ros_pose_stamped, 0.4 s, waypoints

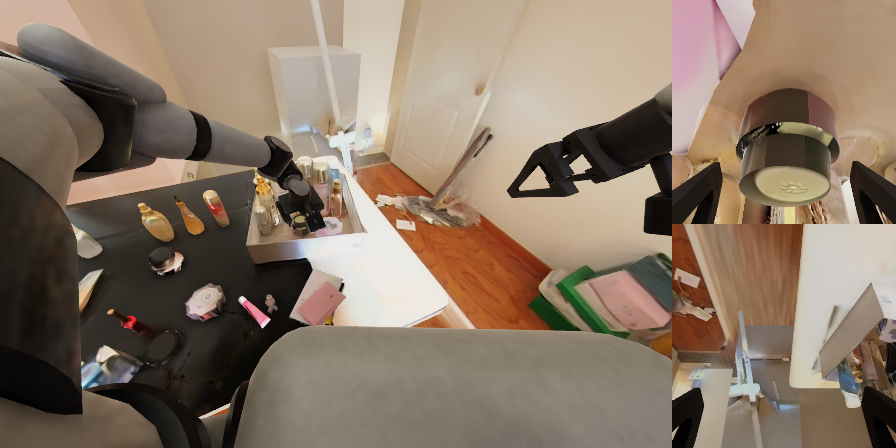R 350 -250 313, 42 19 -89, -41 91 0, 89. L 528 172 53, 16 11 -98, -53 85 1, 72. Base. Camera 62 60 508, 70 1 -71, 2 -100 1
right_pose: {position: {x: 0.3497, y: -0.2497, z: 0.3134}, orientation: {x: -0.206, y: 0.950, z: 0.049, w: 0.231}}
right_gripper: {position: 0.0892}
left_pose: {position: {x: 0.5282, y: 0.1719, z: 0.0534}, orientation: {x: -0.272, y: 0.958, z: 0.030, w: 0.090}}
left_gripper: {position: 0.0723}
base: {forward: 0.0000, left: 0.0000, turn_left: 0.000}

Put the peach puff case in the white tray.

right_pose: {position: {x: 0.3494, y: -0.2489, z: 0.3128}, orientation: {x: -0.208, y: 0.949, z: 0.052, w: 0.229}}
left_pose: {position: {x: 0.5259, y: 0.1722, z: 0.0811}, orientation: {x: -0.273, y: 0.957, z: 0.030, w: 0.088}}
left_gripper: {position: 0.0720}
base: {forward: 0.0000, left: 0.0000, turn_left: -0.001}
